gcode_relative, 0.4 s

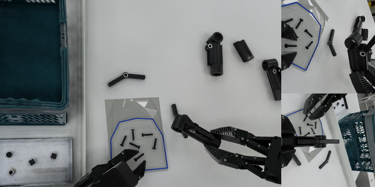R 396 -160 100, 38 74 -55, 88 -47 -3, 30. L 370 -4 22, 44 -70 -56, -84 -54 0, 21. Camera 295 193 846, 26 -25 -93, -6 -97 24

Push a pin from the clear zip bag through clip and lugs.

T1 G91 G1 X0.0 Y0.0 Z0.0 A0.0 B0.0 C0.0 S0.0
T2 G91 G1 X0.6 Y-0.6 Z-0.5 A-0.2 B-0.1 C0.2 S0.0
